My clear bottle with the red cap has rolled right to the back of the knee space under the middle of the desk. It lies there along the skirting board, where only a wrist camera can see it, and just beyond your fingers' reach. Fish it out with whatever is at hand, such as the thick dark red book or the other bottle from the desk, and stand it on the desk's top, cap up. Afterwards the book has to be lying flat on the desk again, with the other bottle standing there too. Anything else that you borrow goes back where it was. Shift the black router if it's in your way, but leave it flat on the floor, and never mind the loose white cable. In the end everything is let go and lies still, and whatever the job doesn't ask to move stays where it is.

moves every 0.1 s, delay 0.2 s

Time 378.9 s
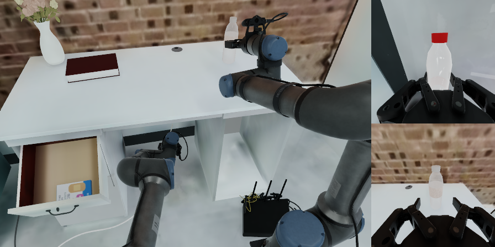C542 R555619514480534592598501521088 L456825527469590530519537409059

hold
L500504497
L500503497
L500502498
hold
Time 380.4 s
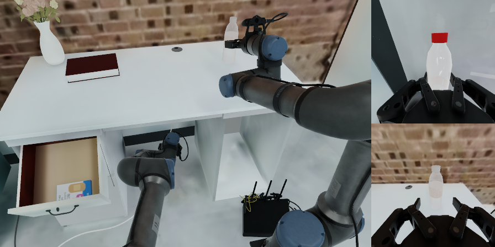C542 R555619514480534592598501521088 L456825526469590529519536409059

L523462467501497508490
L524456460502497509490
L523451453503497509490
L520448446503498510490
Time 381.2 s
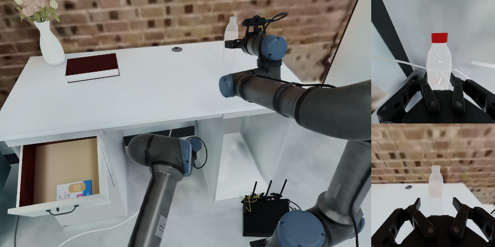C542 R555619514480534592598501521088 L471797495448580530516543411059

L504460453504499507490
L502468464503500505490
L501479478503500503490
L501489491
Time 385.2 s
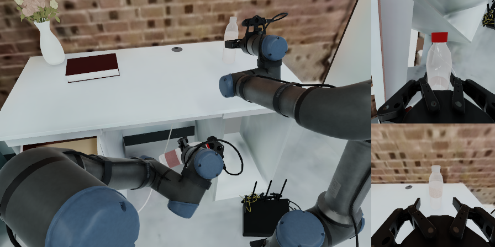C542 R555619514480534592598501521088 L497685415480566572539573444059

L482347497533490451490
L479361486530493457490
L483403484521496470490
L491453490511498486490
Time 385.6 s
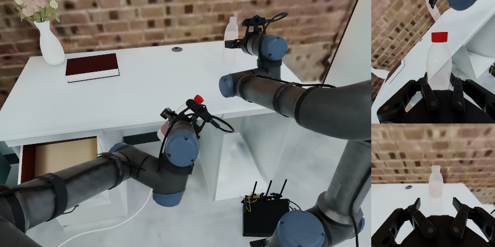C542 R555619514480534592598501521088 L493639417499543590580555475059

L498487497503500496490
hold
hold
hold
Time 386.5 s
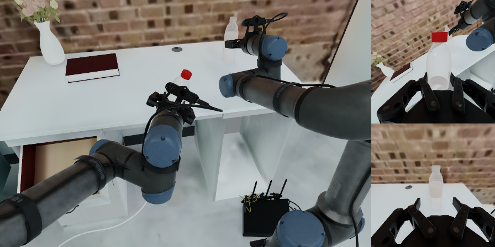C542 R555619514480534592598501521088 L490621416504530595591539484059

L462500597504489470490
L466502570503492478490
L483502535502496490490
L495499509501499497490
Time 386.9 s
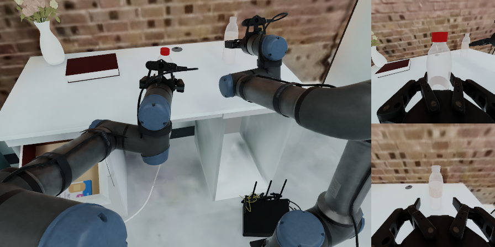C542 R555619514480534592598501521088 L479620447500525597600506498059

hold
hold
hold
hold
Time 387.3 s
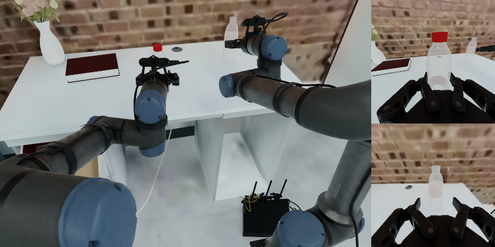C542 R555619514480534592598501521088 L477620453500524597600500500059

L500508501
L500525501
L500534500
L500524500
L500508500
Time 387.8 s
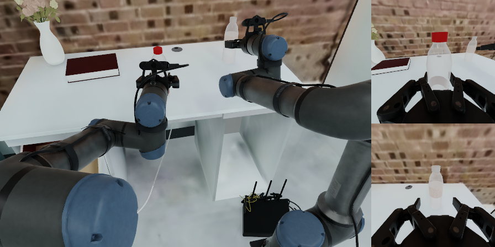C542 R555619514480534592598501521088 L477625453500524597600500500059

hold
hold
hold
L500500501499500500528
L500500500499500500528
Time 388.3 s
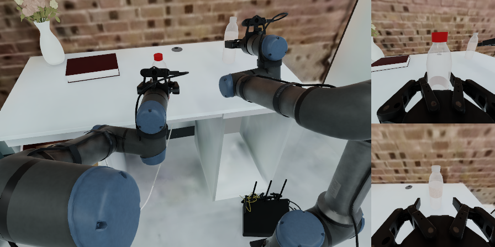C542 R555619514480534592598501521088 L477629453500524597600500500059

L500500500500500500528
L500500499501500500521
L500500500500500500508
hold
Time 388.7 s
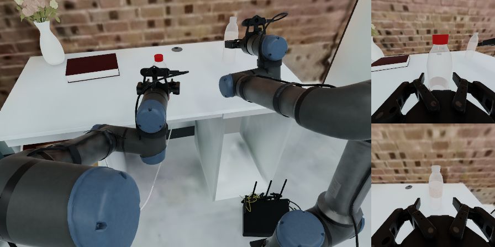C542 R555619514480534592598501521088 L477628453500524597600500500083

hold
hold
hold
hold
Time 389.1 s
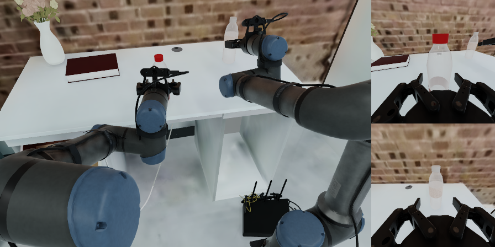C542 R555619514480534592598501521088 L477629453500525597600500500087

L501488480503500500500
L502467442509500499500
L501460425511501499500
L500474449507501499500
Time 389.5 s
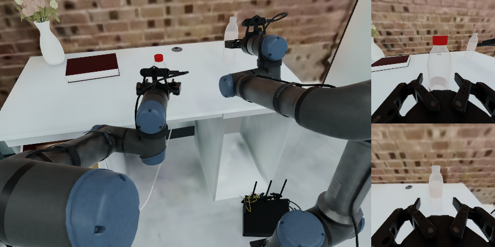C542 R555619514480534592598501521088 L477628452500524597600500500087

L499493485
L501502501
hold
hold
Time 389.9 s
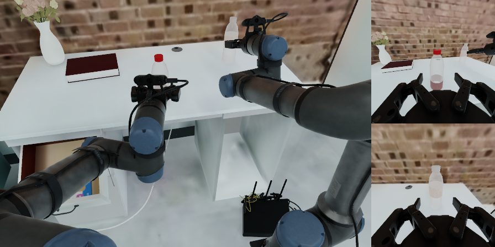C542 R555619514480534592598501521088 L477618433501515599600499499087

hold
hold
hold
hold
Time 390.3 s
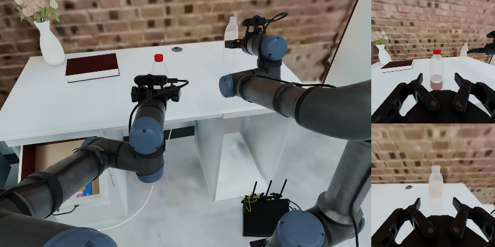C542 R555619514480534592598501521088 L477618433501515599600499499087

hold
hold
hold
hold
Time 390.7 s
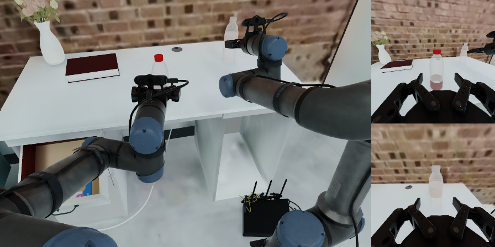C542 R555619514480534592598501521088 L477618433501515599600499499087

hold
hold
hold
hold
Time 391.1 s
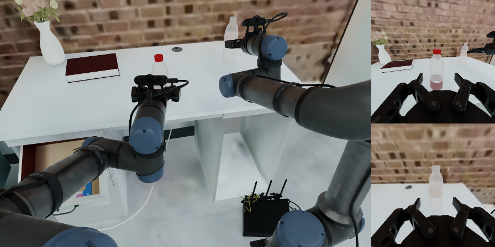C542 R555619514480534592598501521088 L477618433501515599600499499087

done
